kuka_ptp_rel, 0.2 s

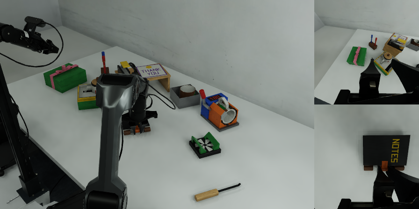R joints 34 119 -81 7 47 -27, 339 -34 18, 8 16 -98, 86 -52 -2, 18. L joints 14 43 -43 0 38 0, 250 359 262, 80 21 -57, 24 -97 -2, 49. Camera -274 -748 738, 60 59 -54, 70 -71 -1

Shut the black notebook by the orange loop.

R: GRIP(16.6)
L: GRIP(49.8)
